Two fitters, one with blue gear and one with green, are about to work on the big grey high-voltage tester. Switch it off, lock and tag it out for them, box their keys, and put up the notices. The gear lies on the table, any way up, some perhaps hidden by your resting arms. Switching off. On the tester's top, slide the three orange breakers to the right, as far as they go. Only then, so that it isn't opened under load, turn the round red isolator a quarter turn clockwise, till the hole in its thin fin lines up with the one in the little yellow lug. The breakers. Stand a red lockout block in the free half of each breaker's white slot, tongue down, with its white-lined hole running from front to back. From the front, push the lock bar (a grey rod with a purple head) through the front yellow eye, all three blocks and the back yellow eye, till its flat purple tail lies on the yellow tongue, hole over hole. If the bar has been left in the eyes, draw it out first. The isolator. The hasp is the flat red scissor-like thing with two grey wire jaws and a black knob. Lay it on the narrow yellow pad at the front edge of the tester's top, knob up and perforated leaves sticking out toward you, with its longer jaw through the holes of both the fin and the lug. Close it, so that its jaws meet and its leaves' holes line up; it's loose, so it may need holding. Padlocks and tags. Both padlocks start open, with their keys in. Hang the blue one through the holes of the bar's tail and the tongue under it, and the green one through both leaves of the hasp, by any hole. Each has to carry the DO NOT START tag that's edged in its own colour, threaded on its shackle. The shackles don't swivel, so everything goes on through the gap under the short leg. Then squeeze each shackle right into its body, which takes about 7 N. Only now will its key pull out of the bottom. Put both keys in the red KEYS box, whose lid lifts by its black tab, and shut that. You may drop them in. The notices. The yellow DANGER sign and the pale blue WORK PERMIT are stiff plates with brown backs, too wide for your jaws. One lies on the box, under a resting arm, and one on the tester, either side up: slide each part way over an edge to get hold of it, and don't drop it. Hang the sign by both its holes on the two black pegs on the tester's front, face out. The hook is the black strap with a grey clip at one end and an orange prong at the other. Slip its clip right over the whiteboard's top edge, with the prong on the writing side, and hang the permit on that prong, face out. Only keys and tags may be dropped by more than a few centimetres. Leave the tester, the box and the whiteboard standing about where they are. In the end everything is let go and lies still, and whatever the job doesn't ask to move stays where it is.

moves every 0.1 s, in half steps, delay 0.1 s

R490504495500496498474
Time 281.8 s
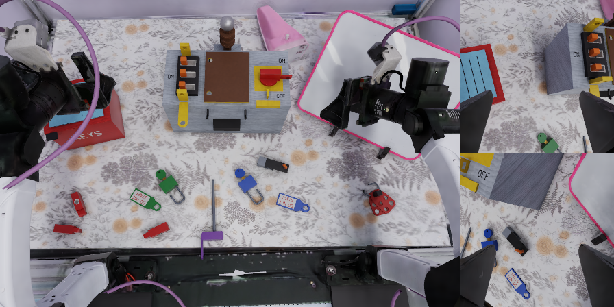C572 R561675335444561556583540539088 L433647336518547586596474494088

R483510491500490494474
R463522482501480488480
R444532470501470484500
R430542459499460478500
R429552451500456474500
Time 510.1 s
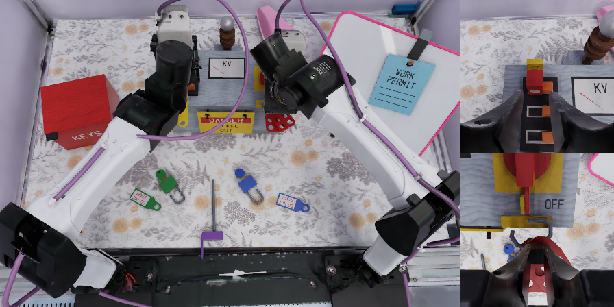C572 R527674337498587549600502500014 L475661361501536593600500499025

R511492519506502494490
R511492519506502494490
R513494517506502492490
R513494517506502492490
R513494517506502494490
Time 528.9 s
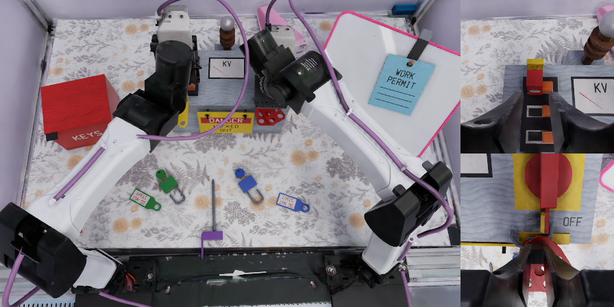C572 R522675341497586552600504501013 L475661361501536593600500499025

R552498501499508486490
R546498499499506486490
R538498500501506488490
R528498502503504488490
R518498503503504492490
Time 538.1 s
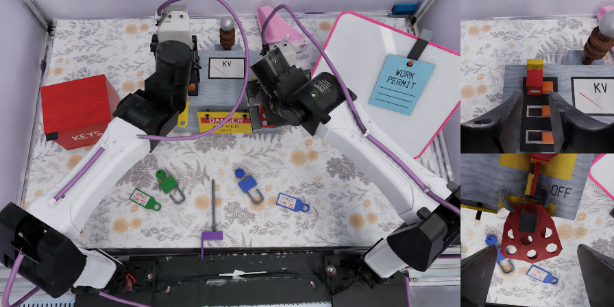C572 R528676332493586551597495522085 L475661361501536593600500499025

R486490501505490510500
R488490501503492510500
R490492499503494508500
R490492497503494508500
R492492497503494508500
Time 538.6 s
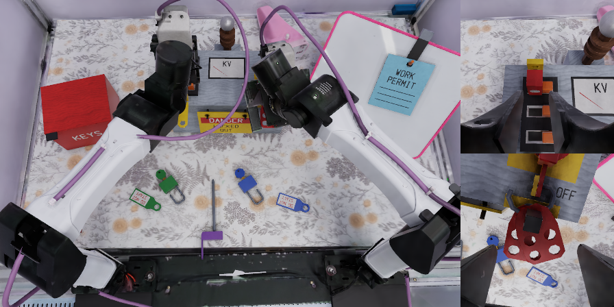C572 R527676332490585552597496524085 L475661361501536593600500499025

R494492500502496506500
R496496502
hold
hold
hold
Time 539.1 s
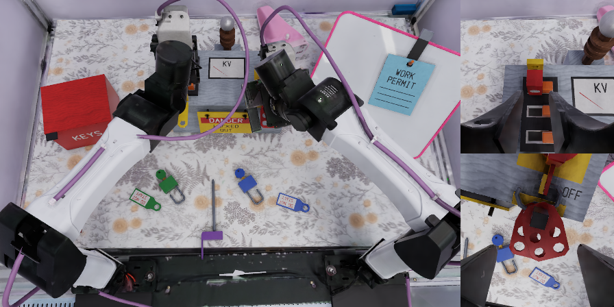C572 R526675332486584553596499526085 L475661361501536593600500499025

hold
R502512502
R504522504
R504530504
R506534504
R506526504
R504514506
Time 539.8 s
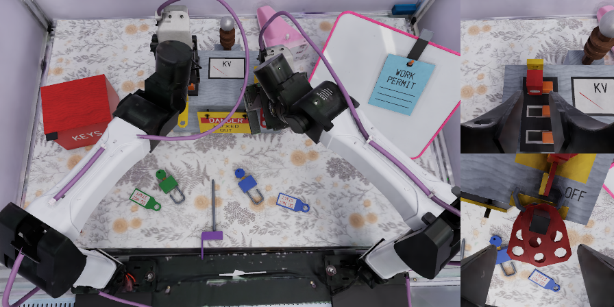C572 R526679332487584552596499527085 L475661361501536593600500499025

R504508504
R502504502
R504504500
R504504500500502498476
R504504500498502498476
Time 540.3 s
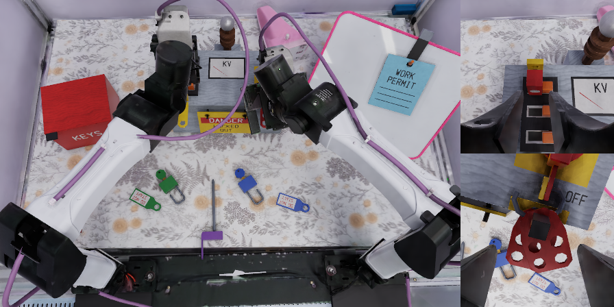C572 R526679333486584553596499527080 L475661361501536593600500499025

R504504500498502498482
R504504500
R504504500
R504504500
R504504500
R504504498500502498485
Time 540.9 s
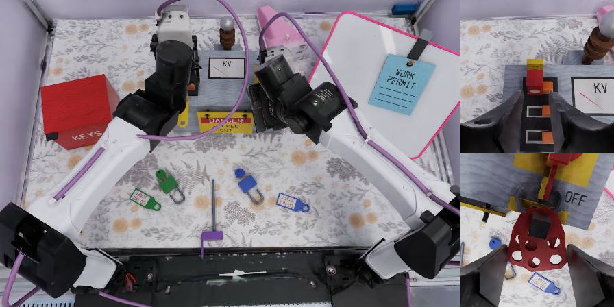C572 R526679333486584553596499527062 L475661361501536593600500499025

R504504498500502498485
R502504498500500498488
hold
hold
hold
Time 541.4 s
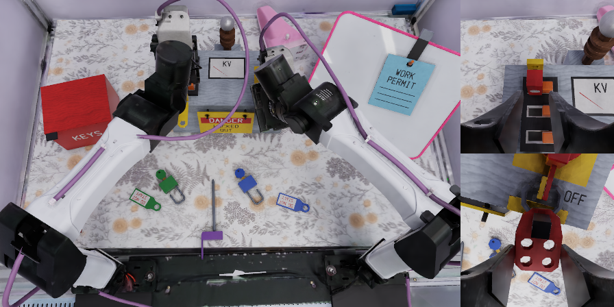C572 R526680333487584553596499526048 L475661361501536593600500499025

R502502500500500500493
R500498500500500500493
R498496502500500500494
R498496502500500500495
R498496502500500502495
R500496502500500500505
R500496502500500500514
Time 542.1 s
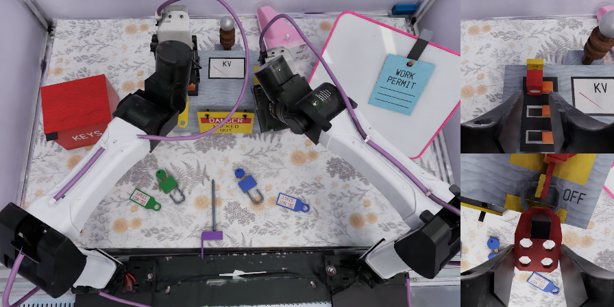C572 R527680332487584552596498526046 L475661361501536593600500499025

R498496502500500500507
R498496502500500500506
hold
hold
R500504498
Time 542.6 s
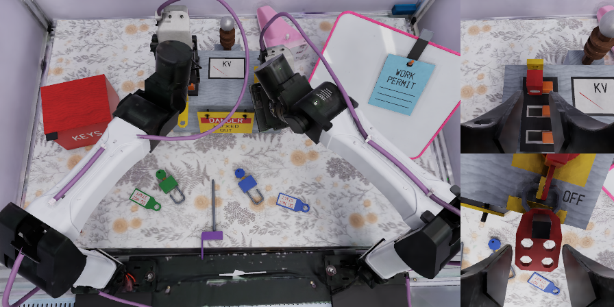C572 R526679333487584553596498526054 L475661361501536593600500499025

R502506498
R498504500500506500500
R496502500500512502500
R494502500500522502500
R492500501500530502500
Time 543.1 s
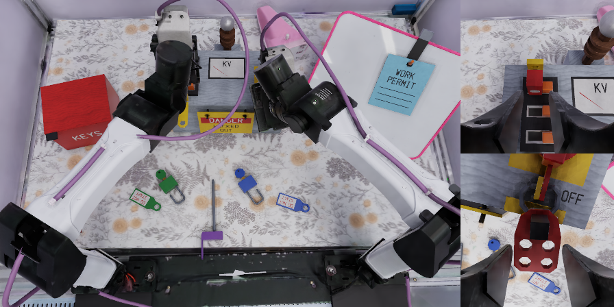C572 R527680333489584553597498522054 L475661361501536593600500499025

R488498499500536504500
R486500497500536504500
R490502493500532502500
R494502494500528502500
R498500494500520500500
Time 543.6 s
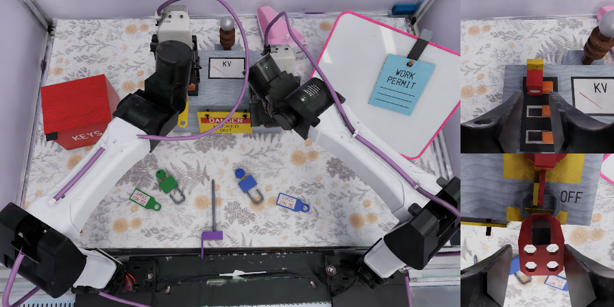C572 R525680334497584554600500506054 L475661361501536593600500499025

R498500496500512500500
R500500496502508500500
R498500496
R498500494
R498502494
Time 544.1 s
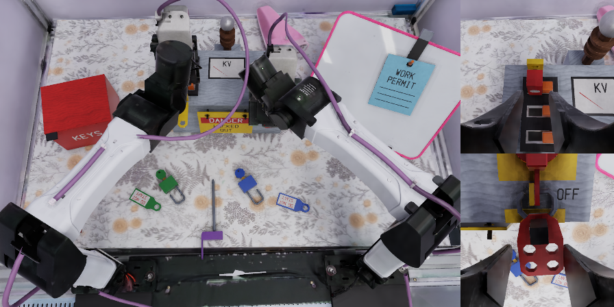C572 R525680334500584554600500499054 L475661361501536593600500499025

R500502496
R502502496
R504502498
R502502498
hold
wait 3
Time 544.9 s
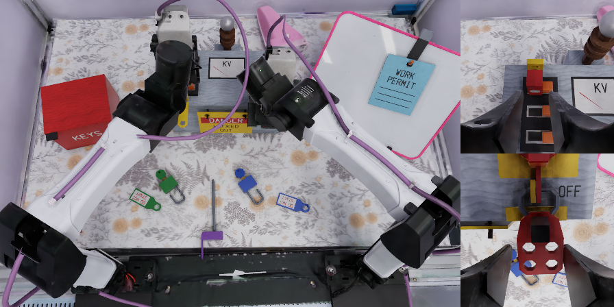C572 R524680333501584554600500498054 L475661361501536593600500499025

hold
hold
R502498500500498500508 L486496497500500500531
R500498500500498500508 L474494494500498500531
R500490496500498500507 L447488487500496500523
R500480494 L421484477498494500500
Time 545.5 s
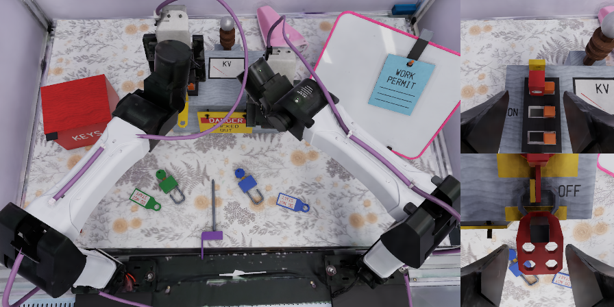C572 R524680333501584554600500498060 L473661361500536593600500500055

R500478494 L427482475
R499466492 L426488469496496502500
R497456492 L428502465494498506500
R495448490 L418522461488496507500
R497458492 L436520468488498507500
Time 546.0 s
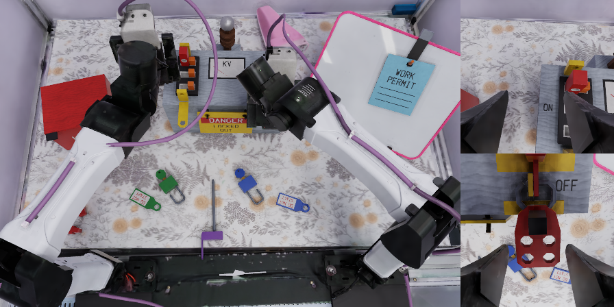C572 R525678332502585553600499499061 L459657357495536593600498506056

R499464492 L438522466488498507500
R500468494 L440530462486498507500
R500466494 L427542455484496507500
R498466498 L440534464486498507500
R498470498 L442534460486498505500
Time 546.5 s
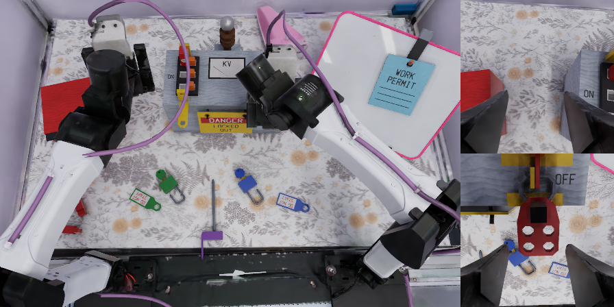C572 R525675330502585553600498500061 L445660352488541591599501513056

R498476500 L447536458484500505500
R498478500 L433546448482496505500
R498478502504502504500 L445538458484498505500
R498478502504502504500 L451538453484498503500
R498480502504502504500 L453540449484500503500
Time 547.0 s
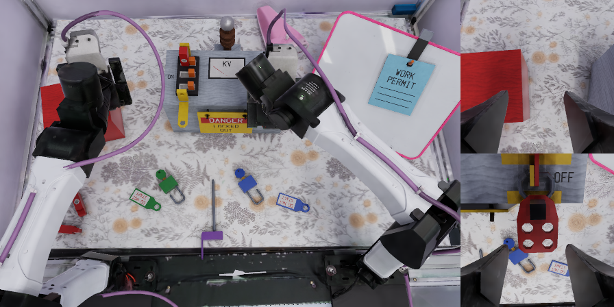C572 R525673330502585553600498499061 L432665345483547587598504518056

R498486500 L442550438482496501500
R500494500 L453540449484498501500
L459538449484498501500
L463542446484500501500
L452554431480496499500
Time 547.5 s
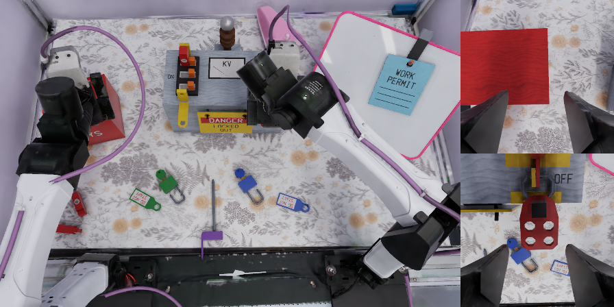C572 R524672330501584554600500499061 L422670336479552583597505522056

L460546441484496499500
L468544442484498499500
L472550440482500497500
L465562428478496497500
L470550442482496497500
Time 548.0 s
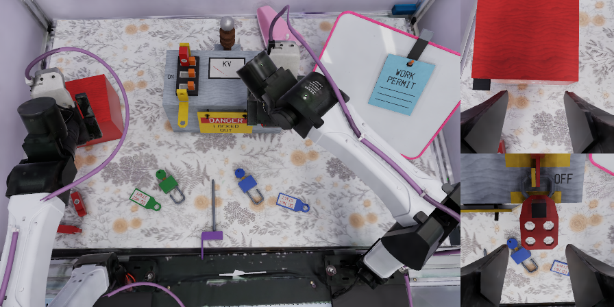C572 R524672330501584554600500499061 L413677325474558577596505529056

L478552440482498495500
L482554437482498495500
L475564422480496493500
L482552437482498495500
L488552435484498493500
